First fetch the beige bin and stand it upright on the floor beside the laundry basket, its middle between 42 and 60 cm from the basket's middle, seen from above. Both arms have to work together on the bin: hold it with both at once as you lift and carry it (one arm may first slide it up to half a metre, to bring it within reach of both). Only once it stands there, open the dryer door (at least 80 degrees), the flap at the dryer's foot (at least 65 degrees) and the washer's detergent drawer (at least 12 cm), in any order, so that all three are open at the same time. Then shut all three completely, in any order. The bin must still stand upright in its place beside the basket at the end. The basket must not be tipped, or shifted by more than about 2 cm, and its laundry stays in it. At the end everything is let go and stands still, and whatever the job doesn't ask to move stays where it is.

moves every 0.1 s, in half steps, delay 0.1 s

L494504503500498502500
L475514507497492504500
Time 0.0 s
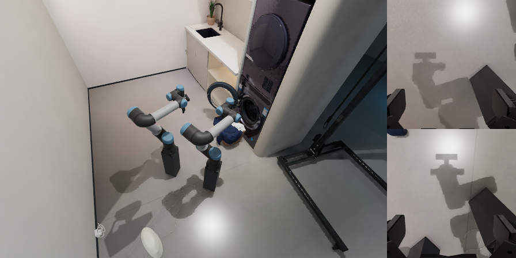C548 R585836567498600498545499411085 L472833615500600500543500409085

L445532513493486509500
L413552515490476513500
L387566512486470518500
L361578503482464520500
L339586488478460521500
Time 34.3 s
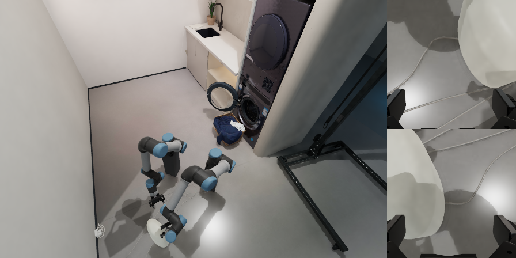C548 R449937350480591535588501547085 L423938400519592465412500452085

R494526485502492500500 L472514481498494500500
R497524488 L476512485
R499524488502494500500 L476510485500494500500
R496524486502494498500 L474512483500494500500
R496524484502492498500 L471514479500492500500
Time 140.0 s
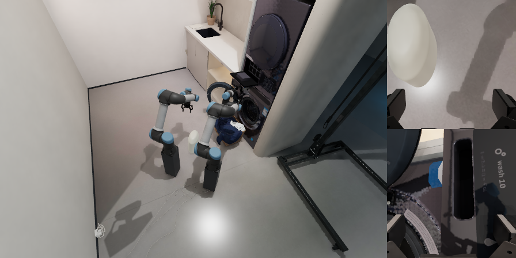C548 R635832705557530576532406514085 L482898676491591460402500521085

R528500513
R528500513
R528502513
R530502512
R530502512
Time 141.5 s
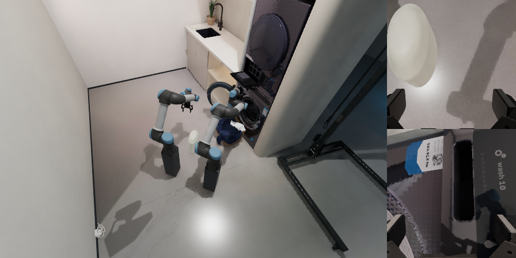C548 R655832714557530576532406514085 L482898676491591460402500521085

R532502512
R528502511
R526502511
R523502509
R521502507
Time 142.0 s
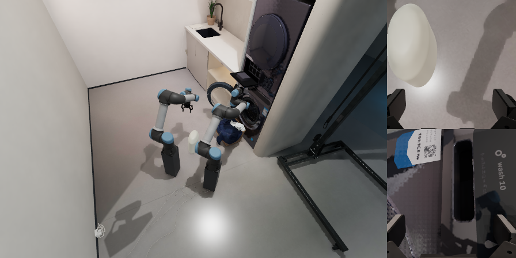C548 R661832716557530577532406514085 L482898676491591460402500521085

R517502506
R515502506
R515502504
R512504501
R508504499
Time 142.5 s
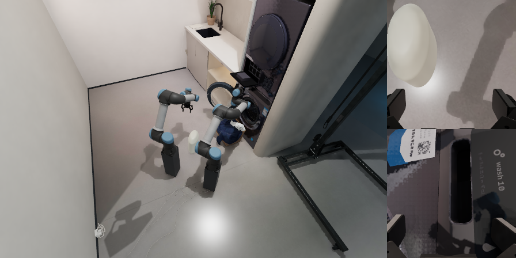C548 R664832718557530577531406514085 L482898676491591460402500521085

R497504494
R489504491
R489502491
R487492492
R485488492
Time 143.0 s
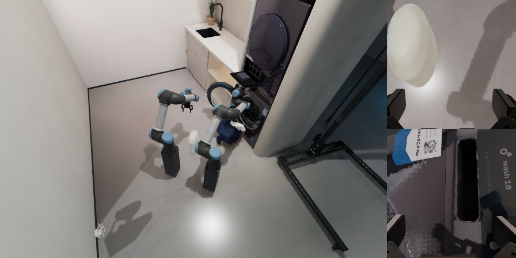C548 R663833717557531576532406514085 L482898676491591460402500521085

R483484492
R487484494
R481460492
R474438489
R479444493
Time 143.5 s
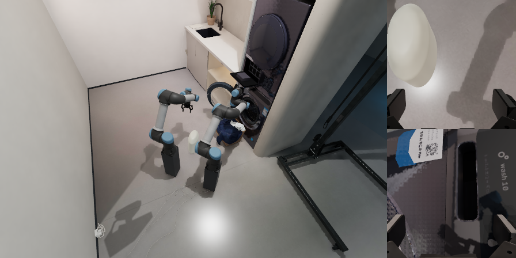C548 R660831716557531576532406515085 L482898676491591460402500521085

R487468496
R494486499
R494488499
R496488499
R496488499
R496490499
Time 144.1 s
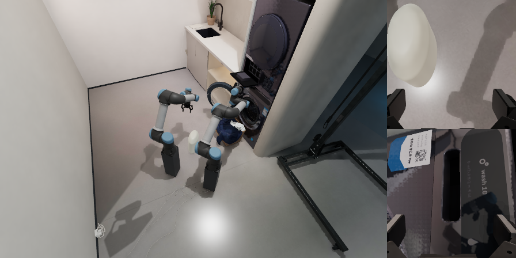C548 R659826715557531576532406514085 L482898676491591460402500521085

R498494500
R498496500
hold
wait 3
R501498496502500498500
R503494488503500494500
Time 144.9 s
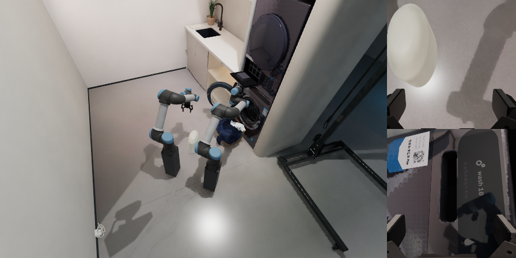C548 R658825715557530576531406514085 L482898676491591460402500521085

R503488473508498485500
R505482457511498476500
R503476441514498470500
R499472430516498466500
R494470418518498464500
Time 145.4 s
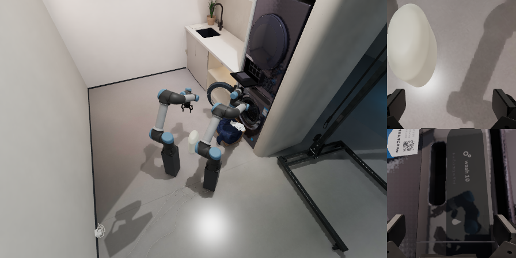C548 R658822707559515579516401506085 L482898676491591460402500521085

R489470411517500462500
R483472407515502462500
R479474410514504464500
R478478418510504470500
R482482436509504477500
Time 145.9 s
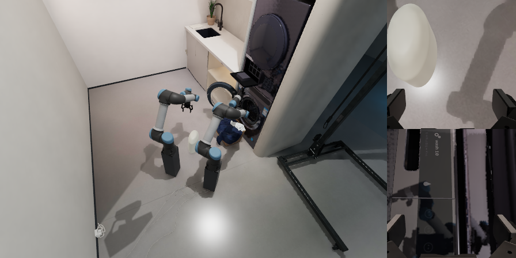C548 R654815687560487579487401493085 L482898676491591460402500521085

R489490459504502485500
R498496482501500494500
R501500494
hold
hold
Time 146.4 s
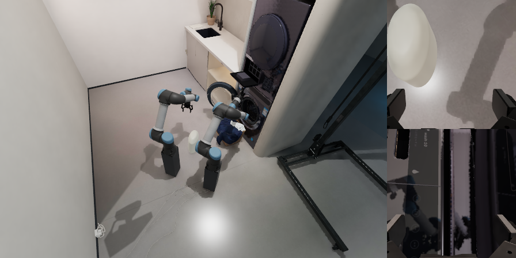C548 R652813680559479578478403491085 L482898676491591460402500521085

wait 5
R502476500
R504452501
R504434501499500506500
R500434500496500513500
R502432500493500521500
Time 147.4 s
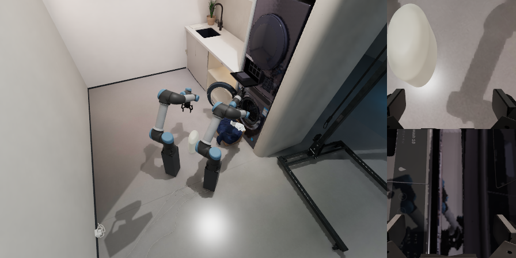C548 R653806680560482578481402492085 L482898676491591460402500521085

R502430502489500524500
R509432505489500528500
R513432506489500528500
R523434509489500528500
R528436513487500528500
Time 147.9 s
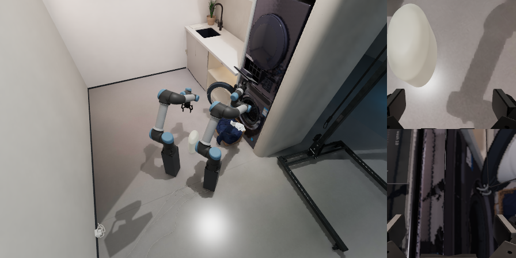C548 R655791681562501579501400501085 L482898676491591460402500521085

R536442516487500528500
R538446517490502530500
R545454519490502530500
R547458520490500530500
R542472517492500519500
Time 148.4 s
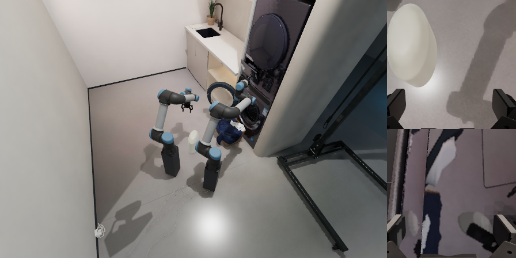C548 R663780685559524577524404511085 L482898676491591460402500521085

R536486516495500511500
R532498516
R524502513
R520508512
R519510510
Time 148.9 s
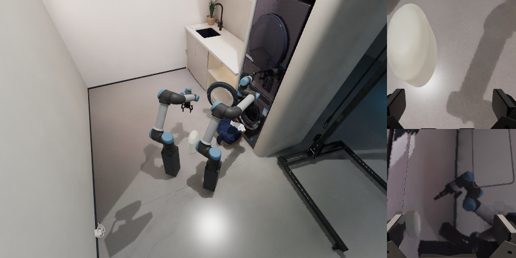C548 R670775687557530576531406514085 L482898676491591460402500521085

R522510511
R520510512
R515512510
R513512506
R511514505
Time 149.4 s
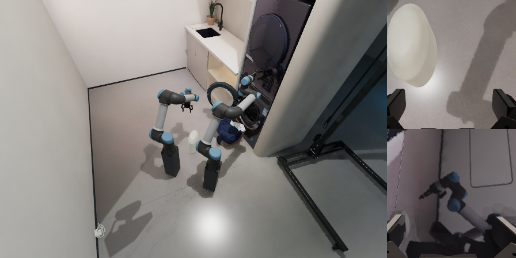C548 R673775689557530577531406513085 L482898676491591460402500521085

R508514503
R500514500
R493514495
R489510495
R487504496
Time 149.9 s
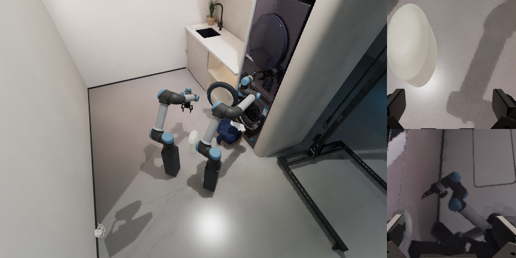C548 R672776688557530576531406514085 L482898676491591460402500521085

R485502496
R485500494
R488498497
R481476496
R473456493
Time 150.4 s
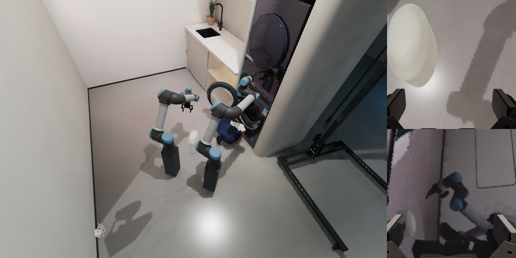C548 R669775687557530576531406514085 L482898676491591460402500521085

R479460493
R490482497
R498496502
R498498502
hold
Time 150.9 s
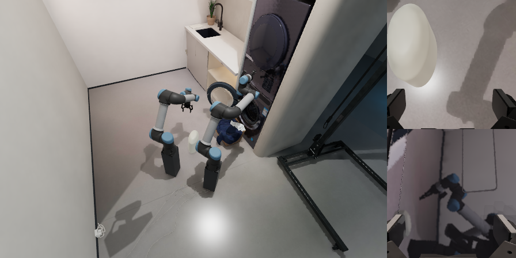C548 R667770686557530576531406514085 L482898676491591460402500521085

hold
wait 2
R485498494
R450496472
R411494445
R386496423
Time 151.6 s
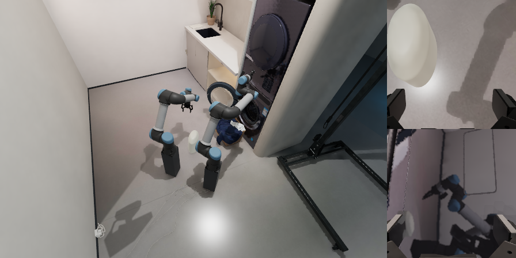C548 R661770683557530576531406514085 L482898676491591460402500521085

R388500421
R418502442
R460500471
R491500493
hold
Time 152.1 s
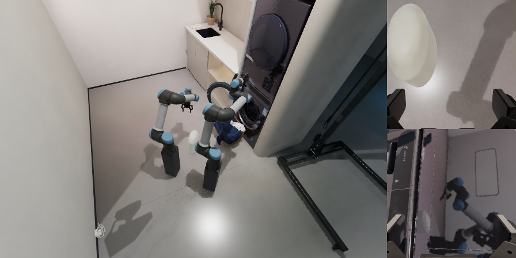C548 R643770670557530576531406514085 L482898676491591460402500521085

hold
hold
hold
hold
hold
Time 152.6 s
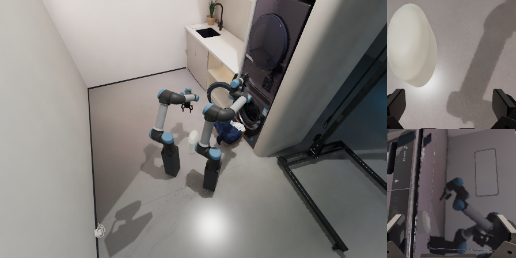C548 R643770670557530576531406514085 L482898676491591460402500521085

hold
hold
hold
hold
hold
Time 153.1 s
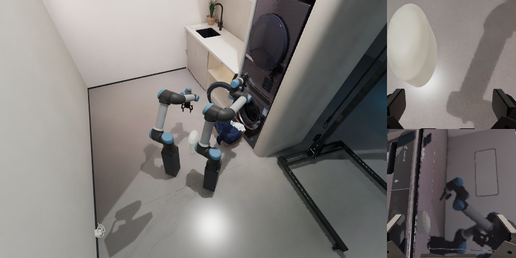C548 R643770670557530576531406514085 L482898676491591460402500521085

hold
hold
hold
hold
hold
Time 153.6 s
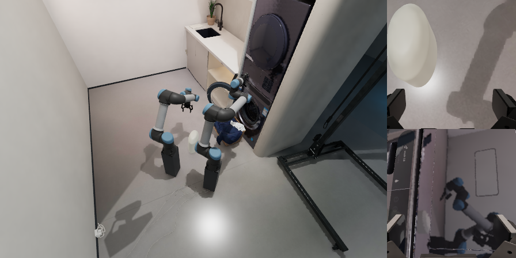C548 R643770670557530576531406514085 L482898676491591460402500521085

done
